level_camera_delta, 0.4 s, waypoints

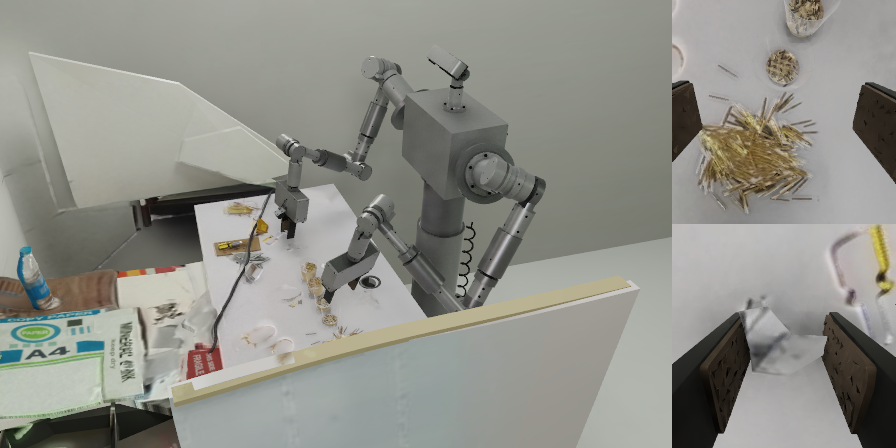R -165 1213 1726, -14 99 -8, -53 0 85, 37. L 11 1113 1300, -21 94 26, 77 -1 64, 78. Camera 1267, 0 56 83, 100 0 0

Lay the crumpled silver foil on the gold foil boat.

R430500580491551525496 L500500500
